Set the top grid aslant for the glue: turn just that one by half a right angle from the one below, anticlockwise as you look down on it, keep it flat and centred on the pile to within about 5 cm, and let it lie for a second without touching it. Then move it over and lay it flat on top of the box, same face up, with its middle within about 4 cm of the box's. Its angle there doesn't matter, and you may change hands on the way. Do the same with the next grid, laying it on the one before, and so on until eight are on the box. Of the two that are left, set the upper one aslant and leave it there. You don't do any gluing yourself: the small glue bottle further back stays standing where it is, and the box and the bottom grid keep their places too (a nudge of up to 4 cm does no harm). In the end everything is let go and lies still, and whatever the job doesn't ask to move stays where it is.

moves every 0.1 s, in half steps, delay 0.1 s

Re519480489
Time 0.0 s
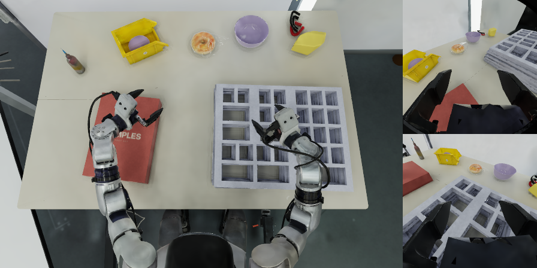C575 R542680314450540577583497555083e566676238 L458680326568527568570503428083e435677248

Re538458479
R493504497e544440474
R488504498498498506500e537434476
R490506500498498506500e529430483
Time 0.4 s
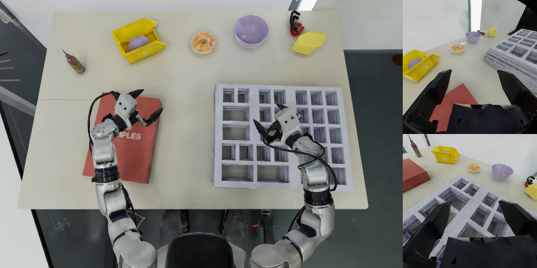C575 R544680314452541578583494555083e571669235 L458680326568527568570503428083e435677248

R492502501499498507500e520426488
R502506501e513438490
R516504503499508504500
R523502503500510503500
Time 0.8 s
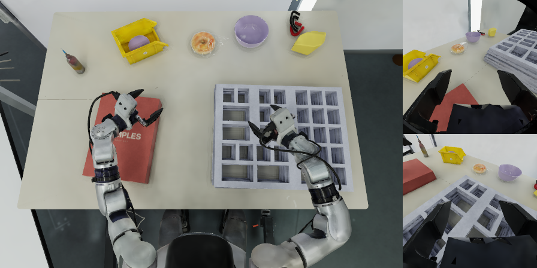C575 R539681313447541574580496559083e575660234 L458680326568527568570503428083e435677248

R525488504503510500500
R519490505503508500500
R510494503
R506496502
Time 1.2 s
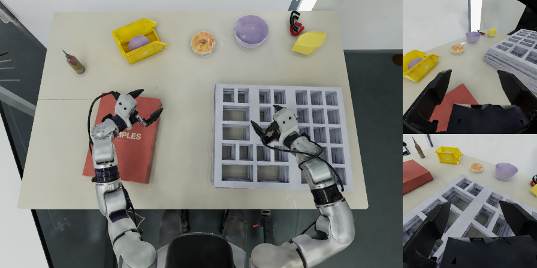C575 R542680313450541576583497556083e575658233 L458680326568527568570503428083e435677248

hold
hold
hold
hold
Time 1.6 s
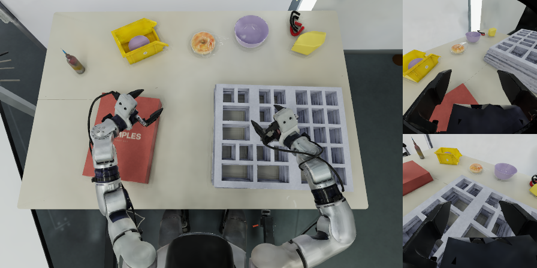C575 R542680314450540577583497556083e575657233 L458680326568527568570503428083e435677248

R506504502497508497460
R511510506494514498460
R518514507488524496466
R518518507485530496485
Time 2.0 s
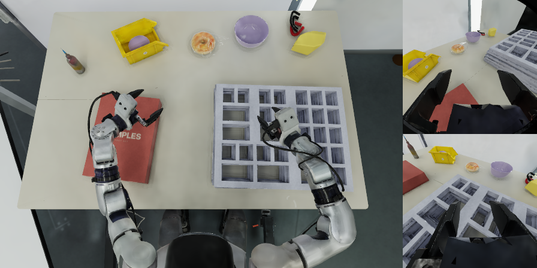C575 R544681315456542579587496550045e575657233 L458680326568527568570503428083e435677248

R516516505484534497495
R518516507483534499500
R519510508483534499500
R521510509483534499500
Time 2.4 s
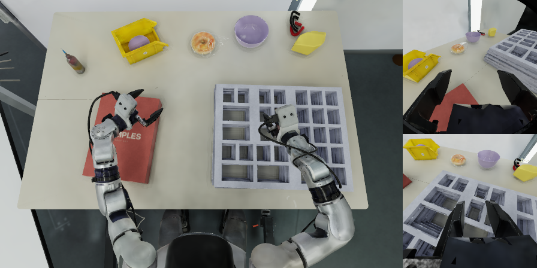C575 R548683316474550583595498532036e574657235 L458680326568527568570503428083e435677248

R528522507483536499500
R526532506483536499500
R516524503489522501500
R510520503492516501500
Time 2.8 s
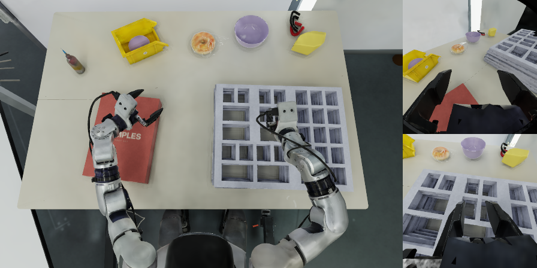C575 R552686318491557581599499512036e572658239 L458680326568527568570503428083e435677248

R509522502494512501500
R506524502496510499500
R504522501496508499500
R504522501496508499500
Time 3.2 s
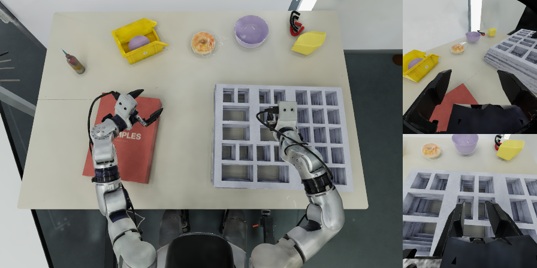C575 R554689318497560580600499504036e571659240 L458680326568527568570503428083e435677248

R504522501494508501500e492524507
R504522501496508502500e492524507
R507514501497506500500
R509504502
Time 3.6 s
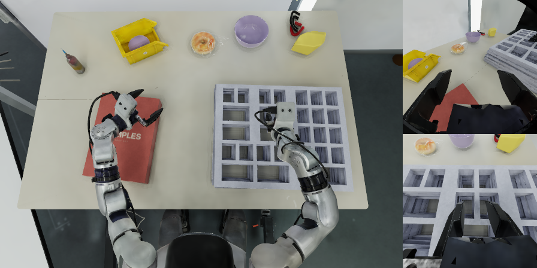C575 R554693318500562578600501499036e570662241 L458680326568527568570503428083e435677248

R502504501
hold
R497504500
R496502499
